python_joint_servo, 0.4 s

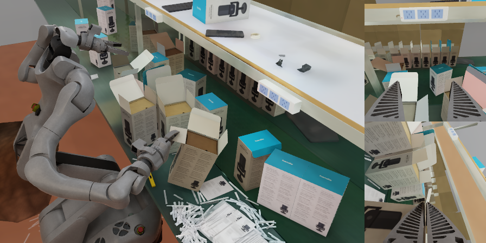R joints -109 -26 58 -111 -17 69 17, 319 -344 275, 81 58 -7, 16 -10 98, 4. L joints 88 33 -106 -166 -157 69 54, 334 320 408, 93 -1 -37, -2 -100 -3, 119. Base. Camera -163 -1315 1078, 38 73 -56, 89 -47 0
right.servo_j([-1.901, -0.453, 1.007, -1.929, -0.294, 1.199, 0.291])
right.gripper.move(0.004)
left.servo_j([1.539, 0.582, -1.845, -2.890, -2.732, 1.198, 0.949])
left.gripper.move(0.119)
base.move(0.000, 0.000, 0.000)

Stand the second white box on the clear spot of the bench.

right.servo_j([-2.103, -0.417, 1.000, -2.043, -0.190, 1.145, 0.312])
right.gripper.move(0.000)
